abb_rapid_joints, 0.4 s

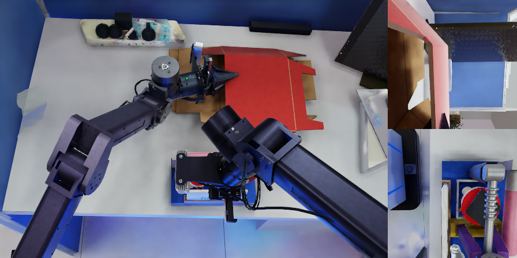R joints 41 91 75 -64 -10 -49, 222 -77 147, 1 26 -97, 100 1 1, 21. L joints -31 154 112 40 43 -88, 517 -140 103, 28 -96 -1, 1 -1 100, 2. Camera 6 4 868, 43 -5 -90, -1 -100 5
T_ROB_R: MoveAbsJ [41.0,90.6,75.3,-64.5,-10.0,-49.1], vmax, fine, tool0;
T_ROB_R: g_MoveTo 21.2;
T_ROB_L: MoveAbsJ [-31.3,154.0,111.9,39.7,43.4,-87.7], vmax, fine, tool0;
T_ROB_L: g_MoveTo 2.4;

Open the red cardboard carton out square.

T_ROB_R: g_MoveTo 23.3;
T_ROB_L: MoveAbsJ [-28.7,147.6,107.3,35.0,45.6,-93.5], vmax, fine, tool0;
T_ROB_L: g_MoveTo 0.0;
